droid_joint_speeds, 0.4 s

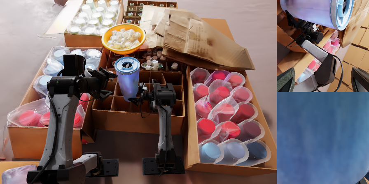R joints -1 150 65 83 -78 2, 441 -11 297, 24 97 -1, 97 -24 -10, 91. L joints 1 71 85 -66 37 -62, 283 67 616, 50 -60 -63, 53 -36 76, 79. Camera -108 -28 1127, 56 -3 -83, -4 -100 1

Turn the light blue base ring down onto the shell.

[0.00, 0.00, 0.01, 0.00, -0.01, -0.01, 0.49, 0.00, 0.00, 0.00, 0.00, 0.00, 0.00, 0.19]
